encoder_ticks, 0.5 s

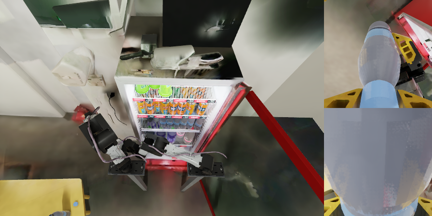R joints 72 176 101 62 -8 -2, 171 385 334, 16 96 -22, 99 -16 -1, 54. L joints 42 92 44 -43 0 -8, 173 389 470, -2 0 -100, 77 -64 -1, 29. Camera -196 24 1419, 55 1 -84, 2 -100 0
2873,4049,3195,2754,1955,2028,54,2528,3100,2549,1564,2046,1954,29

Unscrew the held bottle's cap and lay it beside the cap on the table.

2874,4052,3198,2758,1960,2026,13,2532,3098,2551,1560,2052,1091,0
